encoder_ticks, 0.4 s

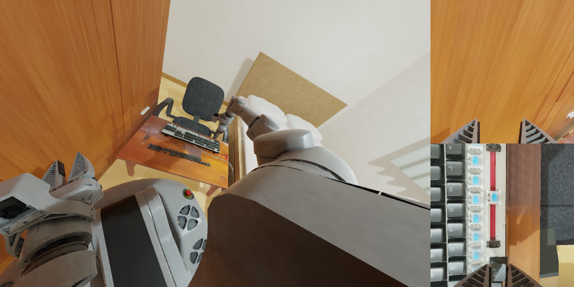R joints -13 -65 -39 -50 -11 -20 73, 441 -657 61, 5 -4 -100, 73 -68 6, 13. L joints 122 -3 40 -155 15 14 18, 341 67 286, 93 -2 -36, 10 -95 30, 35. Base. Head -43 54. Camera 43 -22 687, 37 -64 -67, -56 -73 39
1898,1309,1604,1475,1921,1817,2882,13,3435,2018,2501,285,2218,2206,2256,35,0,0,2048,1555,2667

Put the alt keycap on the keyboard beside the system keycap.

1879,1302,1608,1453,1933,1805,2867,10,3435,2018,2501,285,2218,2206,2256,36,0,0,2048,1555,2666
